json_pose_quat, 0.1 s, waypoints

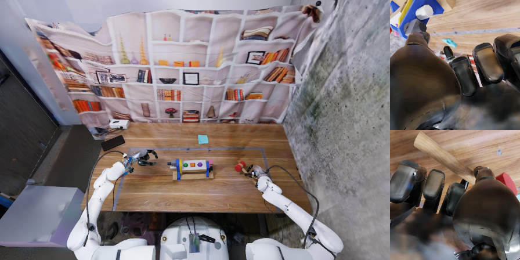R 522 -345 83, 39 58 -72, -69 69 18, 16, tips 44 -153 236, 46 -178 234, 36 -146 143, 59 -145 137, 72 -151 119. L 568 253 181, -8 -73 -67, 99 1 -13, 31, tips -44 153 224, -44 196 223, -21 159 126, 2 160 127, 18 171 111. Camera -65 37 1289, 62 -3 -78, -2 -100 2
{"right": {"position": [0.522, -0.345, 0.083], "rotation": [0.305, -0.323, 0.869, 0.220], "gripper": 0.016, "thumb": [0.044, -0.153, 0.236], "index": [0.046, -0.178, 0.234], "middle": [0.036, -0.146, 0.143], "ring": [0.059, -0.145, 0.137], "little": [0.072, -0.151, 0.119]}, "left": {"position": [0.568, 0.253, 0.181], "rotation": [0.242, 0.625, 0.669, -0.323], "gripper": 0.031, "thumb": [-0.044, 0.153, 0.224], "index": [-0.044, 0.196, 0.223], "middle": [-0.021, 0.159, 0.126], "ring": [0.002, 0.160, 0.127], "little": [0.018, 0.171, 0.111]}}

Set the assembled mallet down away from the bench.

{"right": {"position": [0.545, -0.371, 0.067], "rotation": [0.294, -0.352, 0.874, 0.159], "gripper": 0.000}, "left": {"position": [0.568, 0.254, 0.181], "rotation": [0.241, 0.625, 0.668, -0.323], "gripper": 0.032}}
